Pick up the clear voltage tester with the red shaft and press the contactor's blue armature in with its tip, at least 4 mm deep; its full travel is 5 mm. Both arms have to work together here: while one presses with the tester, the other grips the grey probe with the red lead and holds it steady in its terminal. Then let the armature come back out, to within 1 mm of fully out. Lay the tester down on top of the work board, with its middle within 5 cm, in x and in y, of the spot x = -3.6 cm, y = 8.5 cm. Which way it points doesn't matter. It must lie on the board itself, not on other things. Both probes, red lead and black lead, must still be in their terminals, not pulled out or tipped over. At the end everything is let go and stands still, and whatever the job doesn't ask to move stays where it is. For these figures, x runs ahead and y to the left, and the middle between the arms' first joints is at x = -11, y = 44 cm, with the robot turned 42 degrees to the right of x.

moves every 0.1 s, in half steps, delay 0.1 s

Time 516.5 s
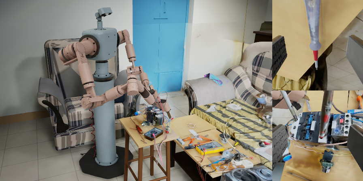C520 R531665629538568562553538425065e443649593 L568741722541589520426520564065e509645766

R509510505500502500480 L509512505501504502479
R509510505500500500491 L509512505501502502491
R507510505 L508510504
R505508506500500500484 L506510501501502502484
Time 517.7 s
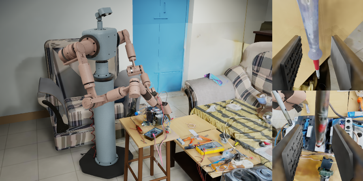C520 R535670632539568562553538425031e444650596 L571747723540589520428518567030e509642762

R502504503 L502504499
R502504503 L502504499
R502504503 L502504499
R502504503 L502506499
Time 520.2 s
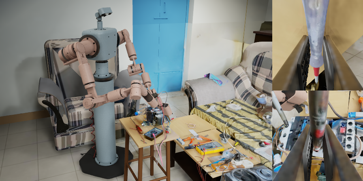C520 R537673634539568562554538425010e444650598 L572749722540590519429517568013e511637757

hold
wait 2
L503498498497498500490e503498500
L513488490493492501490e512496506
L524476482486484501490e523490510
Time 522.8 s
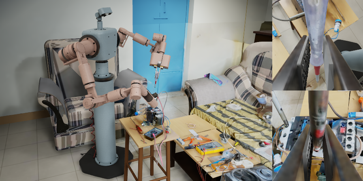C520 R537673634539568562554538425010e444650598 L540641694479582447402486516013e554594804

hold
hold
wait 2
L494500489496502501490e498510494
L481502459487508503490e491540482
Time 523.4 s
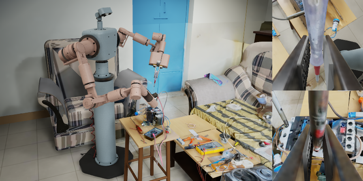C520 R537673634539568562554538425010e444650598 L539641694479582447402486516013e554595804

L465504423472514504490e479580463
L455504393460518504490e462614451
L452504380452514504490e441638444
L456502379449508507490e418650440
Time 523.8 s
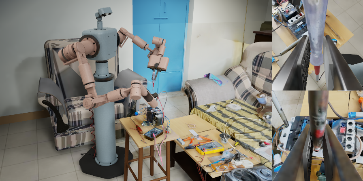C520 R537673634539568562554538425010e444650598 L533641678473568432405491529013e548611798

L468504391448500508490e397648443
L486510407452492507490e382636450
L500520429461486508490e377616457
L508528448471482508490e385590463
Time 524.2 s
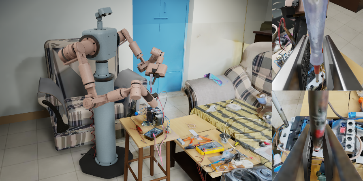C520 R537673634539568562554538425010e444650598 L529642658472540413405500531013e529638788

L511530469479482506490e405564476
L508522484488488504490e440538486
L502510493497496502490e475514494
hold
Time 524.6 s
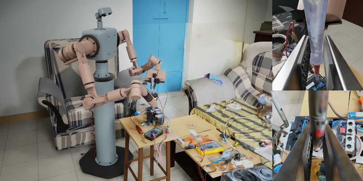C520 R537673634539568562554538425010e444650598 L531647652480527406402501521013e512650783

hold
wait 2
L502512503e497504505
L509536508e494508512
L512544509e494508512
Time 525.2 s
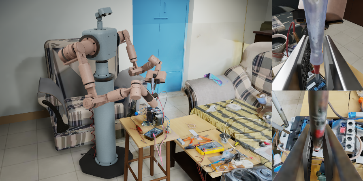C520 R537673634539568562554538425010e444650598 L531648651480527406402502521013e512651783

L505524503e498504507
L501506502
hold
hold
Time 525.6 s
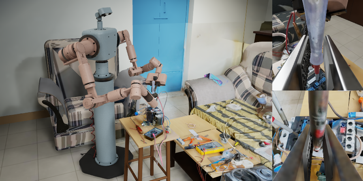C520 R537673634539568562554538425010e444650598 L532652652480527406402501521013e511651784

hold
L500502500
L500506503
L500506503
L501506502e518494519
L501504502e522492521
L501508504
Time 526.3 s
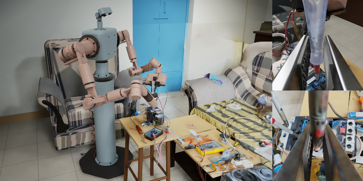C520 R537673634539568562554538425010e444650598 L532653652480526406402501521013e512651786

L500508503
L500506503
L500506503e513496513
L500504500e515494513
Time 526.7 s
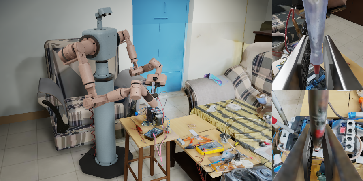C520 R537673634539568562554538425010e444650598 L532654653480527406402501521013e513651787

L501506502
L501506502
L500508503
L498508501
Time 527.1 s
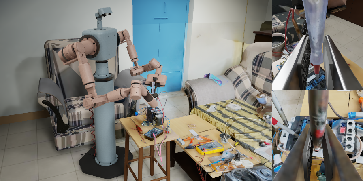C520 R537673634539568562554538425010e444650598 L532654653480526406402501521013e515650789

L500508500
L501506502e510494510
L501504502e511494511
L500508503
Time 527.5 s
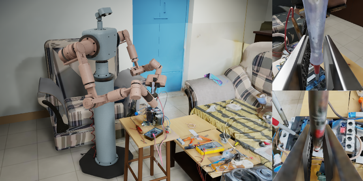C520 R537673634539568562554538425010e444650598 L532655653480526405402501521013e516650790

L500508503
L500508503
L500506503
L500506500
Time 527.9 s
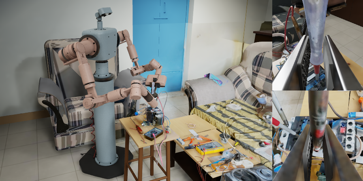C520 R537673634539568562554538425010e444650598 L532655653480526405402501521013e516650791

L500504500
hold
L501504502
hold
L498498501499502496490e502500503
L491490502496506485490e509496508
L482480504491512472490e518490516
L477468506488516461490e527486522
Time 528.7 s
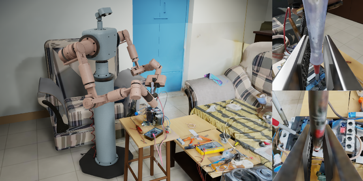C520 R537673634539568562554538425010e444650598 L530655653479526406403509524013e517649792

L470464511484520454490e534480527
L461460512482524448490e537476532
L455464517482524448490e539472533
L452466523479524448490e538472536
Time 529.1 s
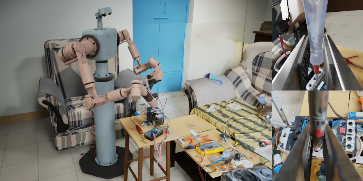C520 R537673634539568562554538425010e444650598 L523649656473523407418545535013e524646797

L451474525480522452490e536472536
L454480526484520460490e532472531
L460484524487518464490e527476525
L471488518490514475490e519480518
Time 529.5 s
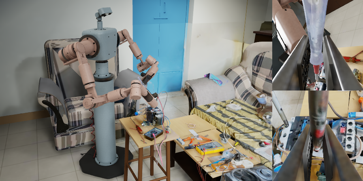C520 R537673634539568562554538425010e444650598 L513644661465522409445574538013e530640804

L483492511493508485490e511488511
L494496505e504496505
hold
L499496498
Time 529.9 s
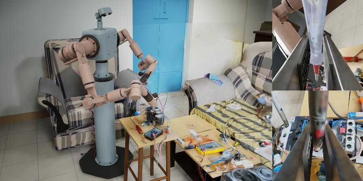C520 R537673634539568562554538425010e444650598 L510643663463522410455581538013e533638806

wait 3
L498506497500500497490e498502497
L491522492501504489490e493508488
L480544485503510478490e487514474
L470564478503514468490e479520460
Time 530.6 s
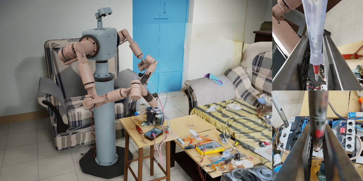C520 R537673634539568562554538425010e444650598 L509647663463525411461583539013e532639805

L462582474504518459490e472524451
L453596473505524451490e466524443
L451602473505530445490e461524434
L449604474507534444490e455524429
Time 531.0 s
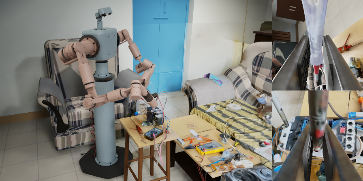C520 R537673634539568562554538425010e444650598 L502665658460540418498589545013e526643795

L446604476507536444490e450522427
L447598481506538442490e446518428
L450590485507542444490e445512429
L456580489508542448490e446506431
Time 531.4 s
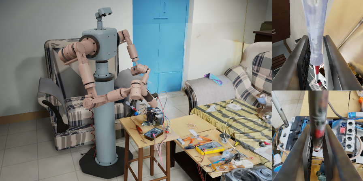C520 R537673634539568562554538425010e444650598 L493688655461561431548577542013e516647781

L463566491509540453490e448502434
L468552495507538457490e452500441
L475540497507534464490e457498452
L480530498508528471490e465496459
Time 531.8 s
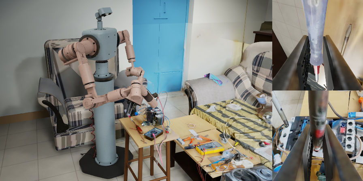C520 R537673634539568562554538425010e444650598 L487701654467578446581552526013e506648768

L486518498504520479490e474496470
L492508499501512489490e483498485
L496504501e493500495
hold
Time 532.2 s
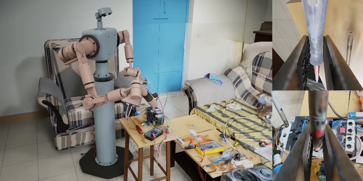C520 R537673634539568562554538425010e444650598 L485705654471583452590540515013e501647763

hold
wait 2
R502500499500500500523 L502508499500500497490
R502500499500500500523 L502516499
R496494495500500500531 L502514499
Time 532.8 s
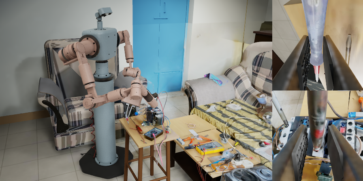C520 R537673634539568562554538425026e444650598 L485706654472584453591539516013e501647763

R493490491500500500520 L500510500e513494500
R493488488500500500507 L500508500e514494502
R495488487 L503506500
R494488489 L501506502
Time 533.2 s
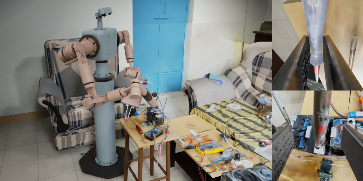C520 R536671633538568563555538425051e444650597 L484707653472583452591539515013e502647763

R495490491500500500530
R497492492500500500530 L500502500
R497492492500500500510 L499502498
R497492492
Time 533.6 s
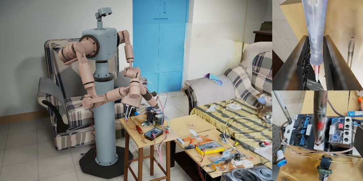C520 R535670631538568563555538425081e444649595 L485708653472583452591539515013e502647763

R497494492 L500502500
R498494494
R498494497
R498494497 L500502500
